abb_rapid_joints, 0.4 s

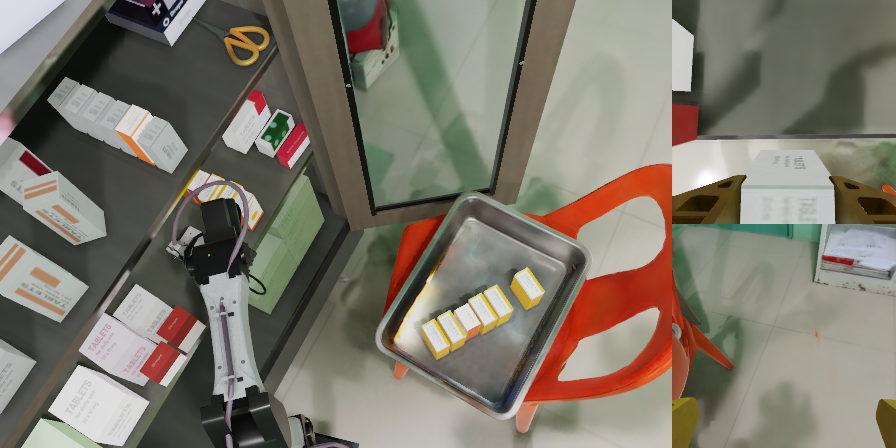R joints -63 92 96 -60 -48 -49, 279 -503 320, 84 1 -55, 2 -100 1, 94. L joints 26 87 84 -70 -19 -45, 265 420 220, 10 42 -90, 96 -27 -2, 39. Camera -3 -1 1289, 35 20 -92, 23 -96 -12
T_ROB_R: MoveAbsJ [-63.0,91.5,95.6,-60.4,-48.3,-48.8], vmax, fine, tool0;
T_ROB_R: g_MoveTo 94.0;
T_ROB_L: MoveAbsJ [26.2,87.3,83.8,-70.0,-18.8,-45.0], vmax, fine, tool0;
T_ROB_L: g_MoveTo 39.4;

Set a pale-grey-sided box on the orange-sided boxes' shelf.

T_ROB_L: MoveAbsJ [28.3,88.5,85.5,-68.6,-18.6,-42.2], vmax, fine, tool0;
T_ROB_L: g_MoveTo 0.0;
